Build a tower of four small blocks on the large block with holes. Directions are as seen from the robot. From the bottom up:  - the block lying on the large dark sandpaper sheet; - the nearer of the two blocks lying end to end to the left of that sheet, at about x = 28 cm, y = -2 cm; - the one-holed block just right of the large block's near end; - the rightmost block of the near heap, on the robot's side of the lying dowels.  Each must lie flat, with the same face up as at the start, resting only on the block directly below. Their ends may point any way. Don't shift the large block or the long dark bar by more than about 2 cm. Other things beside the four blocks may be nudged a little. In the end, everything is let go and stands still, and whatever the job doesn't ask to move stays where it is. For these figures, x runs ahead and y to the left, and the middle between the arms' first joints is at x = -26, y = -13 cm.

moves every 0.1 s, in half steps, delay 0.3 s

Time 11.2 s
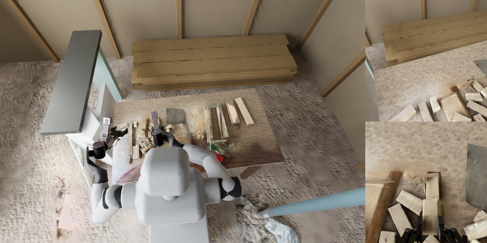C561 R449811411482571568597500525022e531758331 L396781392517557581598501479071e395767265

R423486476502450498500
R425492477502452498500
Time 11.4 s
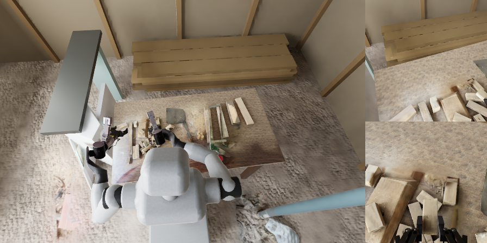C561 R441807408470571564591501541022e534756334 L396781392517557581598501479071e395767265

R441500483502464500500
R459508490502476500500
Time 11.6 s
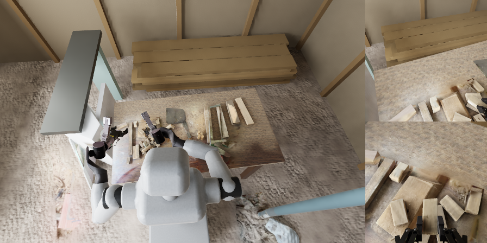C561 R431805404456571555579502561022e533751338 L396781392517557581598501479071e395767265

R482514497502488498500
R494512500
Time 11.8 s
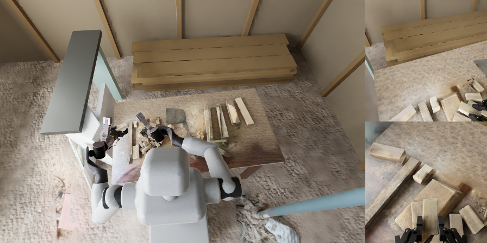C561 R425805402450571550571501570022e532748340 L396781392517557581598501479071e395767265

R498506500
hold
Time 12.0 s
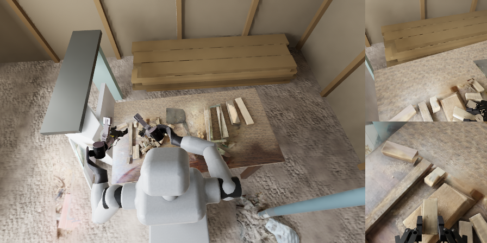C561 R422806401446571546566501575022e530747341 L396781392517557581598501479071e395767265

hold
hold
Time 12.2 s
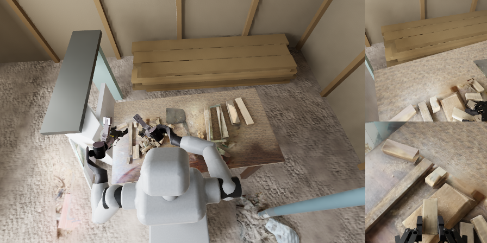C561 R422808401447571546565500576022e530746341 L396781392517557581598501479071e395767265

R498504498
R500508496
R502510496
R502510498
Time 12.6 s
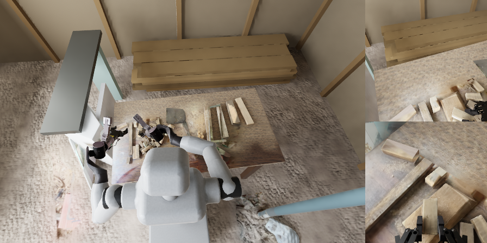C561 R422808401446571546565500576022e530746341 L396781392517557581598501479071e395767265

R502508500
R502506500
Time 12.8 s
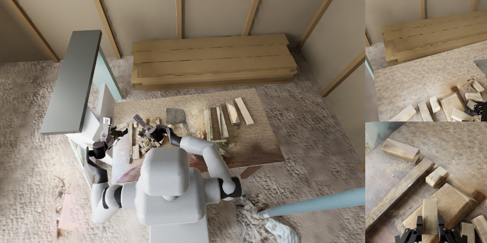C561 R422808401446571546565500576022e530747341 L396781392517557581598501479071e395767265

R500504498500500500518
R500502498500500500518
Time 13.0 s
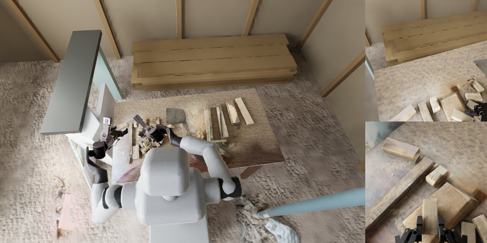C561 R422809401446571546565500576022e530747341 L396781392517557581598501479071e395767265

R500502498500500500513
hold
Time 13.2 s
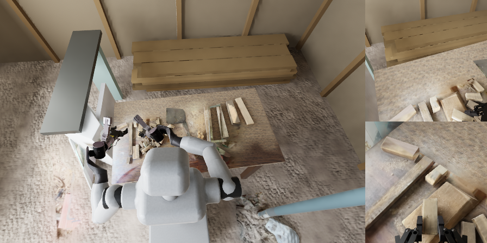C561 R422809401446571546565500576024e530747341 L396781392517557581598501479071e395767265

hold
hold
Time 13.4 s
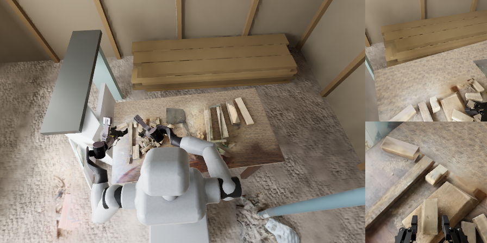C561 R422809401446571546565500576039e530747341 L396781392517557581598501479071e395767265

hold
R500488500
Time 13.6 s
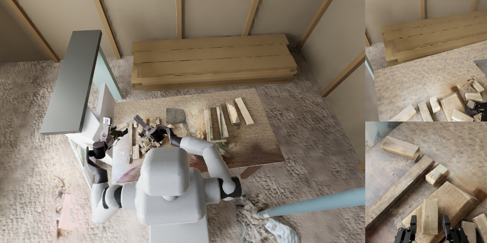C561 R422810401446571546565500576039e530747341 L396781392517557581598501479071e395767265

R500476500
R508464496
R518458493
R524476495500490502517
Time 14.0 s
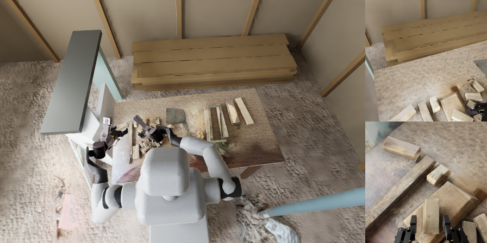C561 R422808400446571546565500576039e530747341 L396781392517557581598501479071e395767265

R526494501500480502517
R540506506500464498510
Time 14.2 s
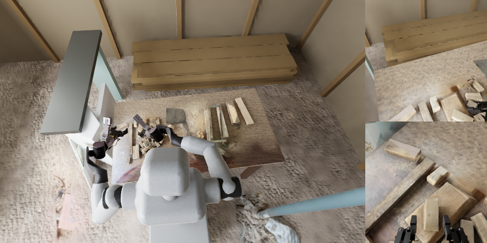C561 R423804399446571546565500576039e533747342 L396781392517557581598501479071e395767265

R542506506502452498500
R545514514504450498500
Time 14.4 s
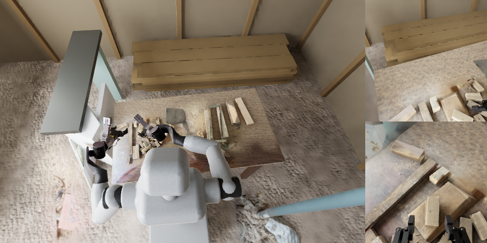C561 R424803398443570543561501579050e536746343 L396781392517557581598501479071e395767265

R541524512502450498500
R531532513502450498500
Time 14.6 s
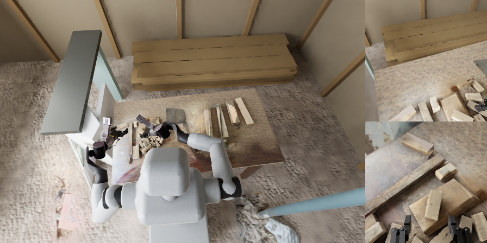C561 R428804397435570529543502590056e542741346 L396781392517557581598501479071e395767265

R521538513502450498500
R508532510502462496500
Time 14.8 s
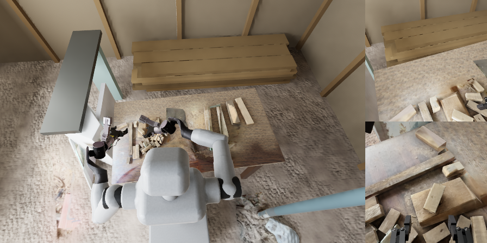C561 R431806396431570519528502596056e544737348 L396781392517557581598501479071e395767265

R505524512502474496500
R498516506502488500500
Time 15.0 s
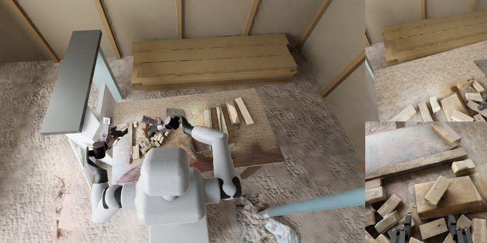C561 R433809396428570505509502600056e541734349 L396781392517557581598501479071e395767265

R496516506
R498512500
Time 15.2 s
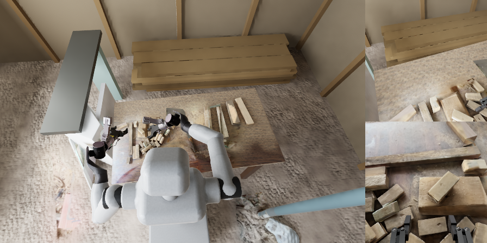C561 R434813397429570496496501600056e535733349 L396781392517557581598501479071e395767265

R500504500
hold
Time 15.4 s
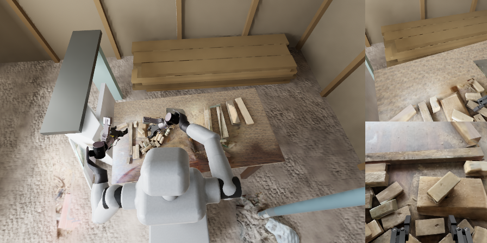C561 R433814398429570495493500600056e531734349 L396781392517557581598501479071e395767265

hold
R500506500
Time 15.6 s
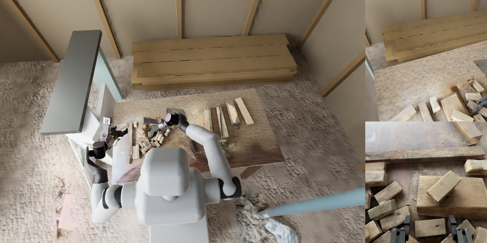C561 R433815398429570495493500600056e530734348 L396781392517557581598501479071e395767265

R500512502
R498514500
R498512500
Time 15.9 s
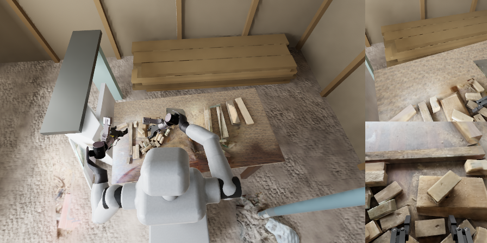C561 R433815398429570495493500600056e530734348 L396781392517557581598501479071e395767265

R498510498
R498508498
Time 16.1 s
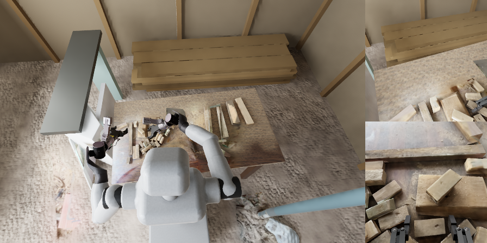C561 R433816398429570495493500600056e529735348 L396781392517557581598501479071e395767265

R500504498500500500486
R500502500500500500486
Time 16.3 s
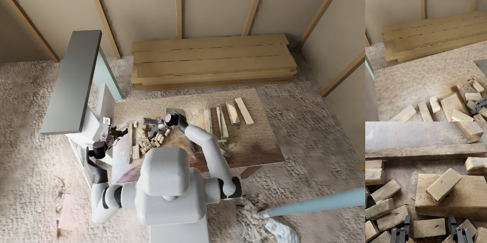C561 R433817398429570495493500600056e528736347 L396781392517557581598501479071e395767265

R500502502500500500491
hold
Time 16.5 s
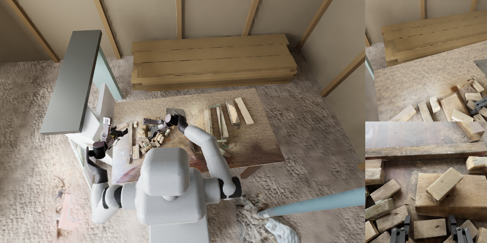C561 R433818398429570495493500600053e527736347 L396781392517557581598501479071e395767265

hold
hold
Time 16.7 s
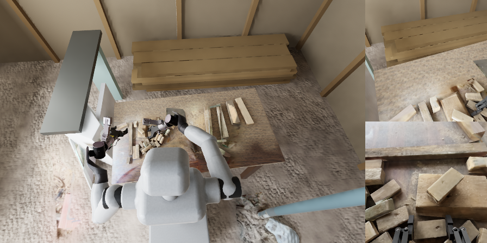C561 R433818398429570495493500600046e527736347 L396781392517557581598501479071e395767265

R502490500500500498506
R502480500
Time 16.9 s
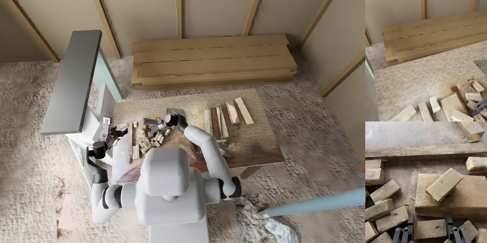C561 R432818398429570495493500600046e527736347 L396781392517557581598501479071e395767265

R500458504500508500500
R498440506500518502500
R482424509502530504500
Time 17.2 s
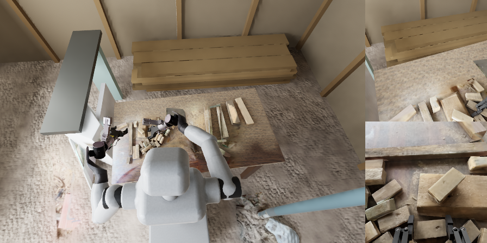C561 R433818397430571494493501600046e528735348 L396781392517557581598501479071e395767265

R471418511502540502500
R444440511500540502500e493524488
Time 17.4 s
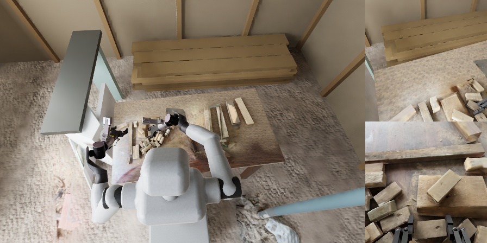C561 R433814398430571498498501600046e533734349 L396781392517557581598501479071e395767265

R425468518500542504500e447540478
R430500505496534506500
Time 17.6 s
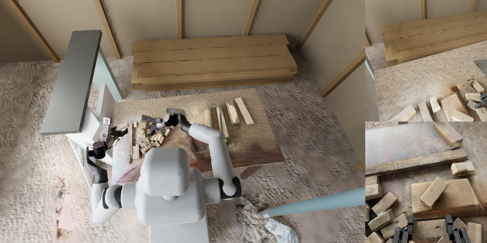C561 R431805400431572511516500599046e538733350 L396781392517557581598501479071e395767265

R452514500496522502500
R482518505498512500500
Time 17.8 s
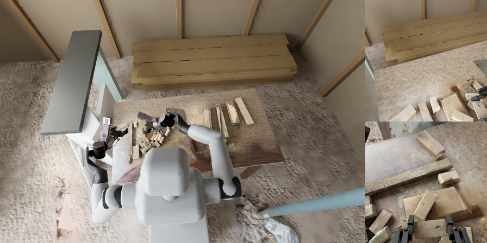C561 R424801403433571523532499595046e535735348 L396781392517557581598501479071e395767265

R492514500
R500508504
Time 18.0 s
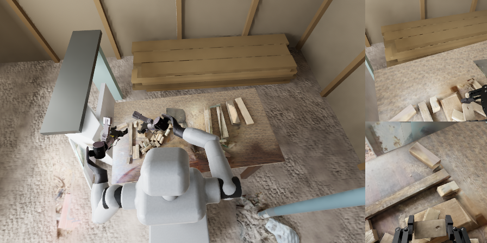C561 R420802403434571527537500593046e531738347 L396781392517557581598501479071e395767265

hold
R496498498
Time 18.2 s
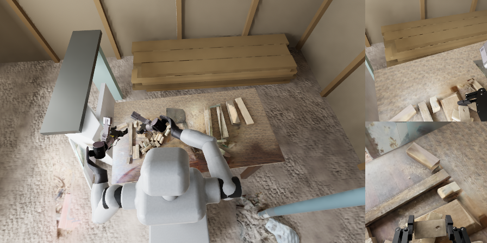C561 R418804403435571528540500591046e529739346 L396781392517557581598501479071e395767265

R496498498
hold
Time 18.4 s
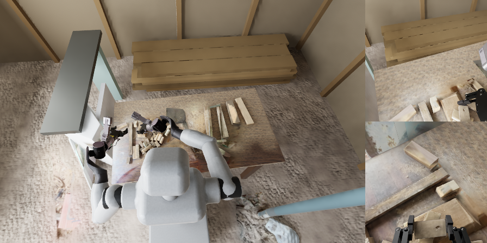C561 R418805403435571528541500591046e528739346 L396781392517557581598501479071e395767265

hold
hold
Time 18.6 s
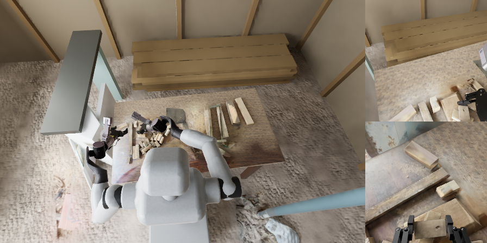C561 R418805403435571528541500591046e528739346 L396781392517557581598501479071e395767265

hold
R500504502
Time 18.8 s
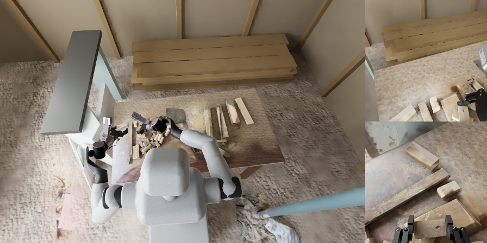C561 R418805403435571528540500591046e528739346 L396781392517557581598501479071e395767265

R502508502
R502510500
R502508500
R500506500
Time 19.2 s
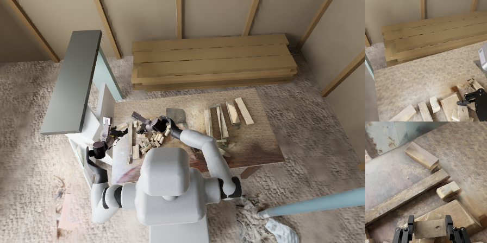C561 R418805403435570529541500591046e528739345 L396781392517557581598501479071e395767265

R500506500
R500504498500500500518
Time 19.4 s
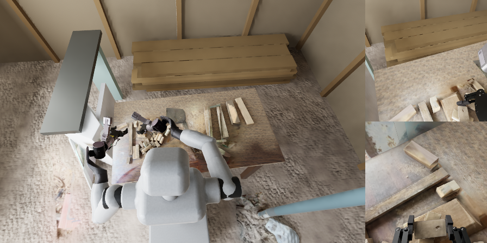C561 R418806403435571528541501591046e528739345 L396781392517557581598501479071e395767265

R500502498500500500518
R500500500500500500512
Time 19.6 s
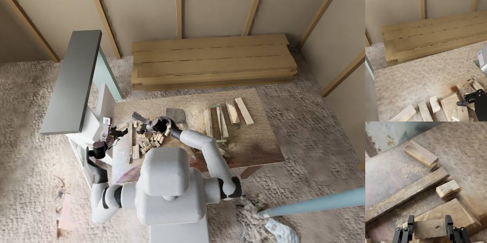C561 R418806403435571529541501591046e528740345 L396781392517557581598501479071e395767265

hold
hold
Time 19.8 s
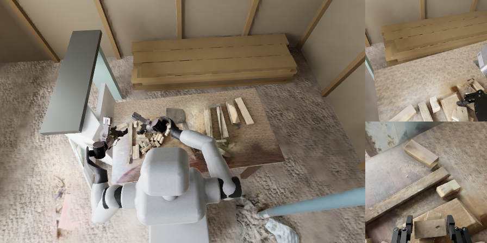C561 R418807403435571528541501591056e528740345 L396781392517557581598501479071e395767265

hold
hold
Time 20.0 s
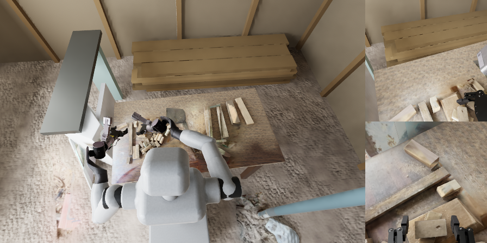C561 R418807403435571528541501591063e528740345 L396781392517557581598501479071e395767265

R500488500
R500476500
R510464498
R520460495
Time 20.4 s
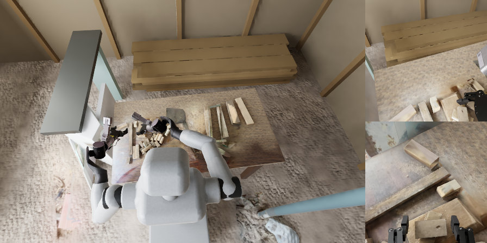C561 R418806403435571528540501591063e528740345 L396781392517557581598501479071e395767265

R539476478500508500468
R554492461500516500468
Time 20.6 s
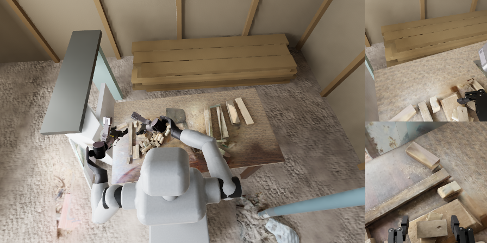C561 R418804402435571528540501591063e529739346 L396781392517557581598501479071e395767265

R569508437498528500479
R577510426498538502495
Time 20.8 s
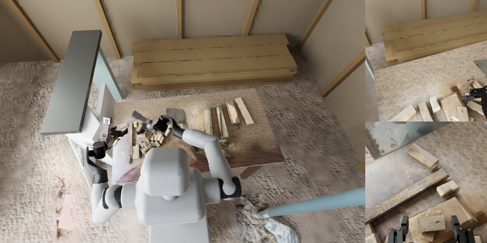C561 R422799401436570531543500590053e535740346 L396781392517557581598501479071e395767265

R576516416496538502500
R578522416496538502500
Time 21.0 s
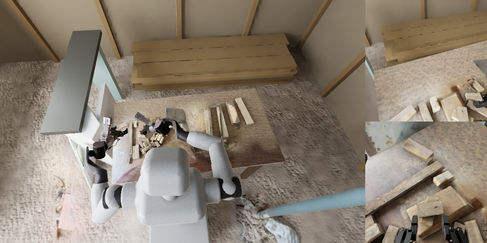C561 R430799397441571538553498585032e543746342 L396781392517557581598501479071e395767265

R574534420496540502500
R573550425496540502500
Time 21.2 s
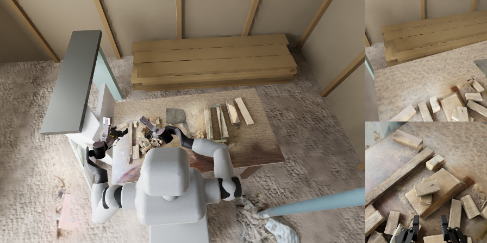C561 R436800391445570545562498578032e548752337 L396781392517557581598501479071e395767265

R548556448496530502500
R523558469496520500500e493532446
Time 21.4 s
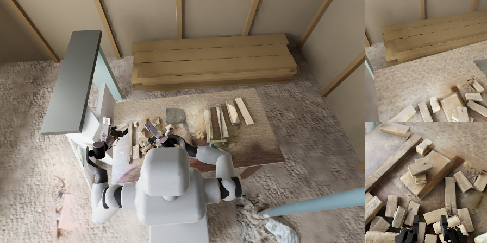C561 R446803383454570555576499565032e553761326 L396781392517557581598501479071e395767265

R508542490498512500500e489520469
R500528494
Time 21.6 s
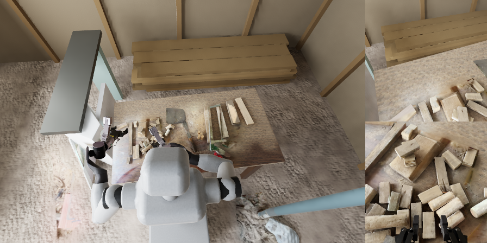C561 R452808377460570560583500555032e554766319 L396781392517557581598501479071e395767265

R500512500
R498504498
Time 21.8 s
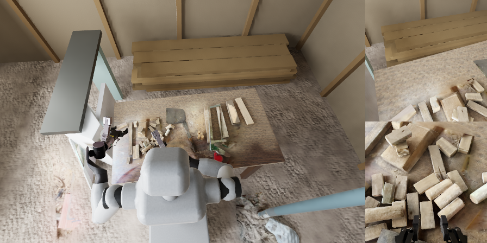C561 R453812376463570561586500552032e554767316 L396781392517557581598501479071e395767265

hold
hold
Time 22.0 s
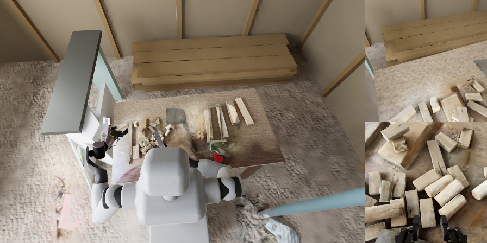C561 R453814376464570561586501551032e554768315 L396781392517557581598501479071e395767265

hold
hold
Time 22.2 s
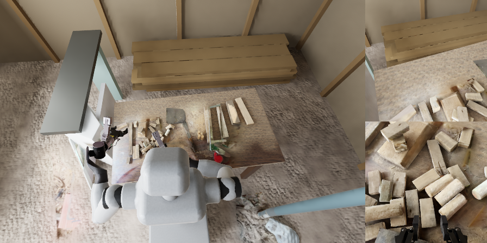C561 R453814376464570561586501551032e554768315 L396781392517557581598501479071e395767265

R498506498
R496512500
R498514500
R498512502
R498510502
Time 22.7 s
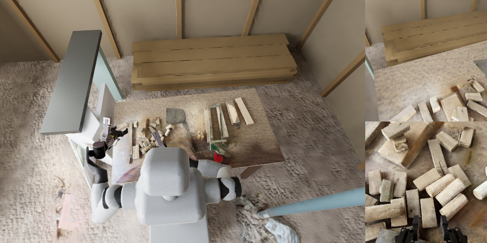C561 R453815376463570561586501551032e553768315 L396781392517557581598501479071e395767265

R498508502
R500502502500500500484
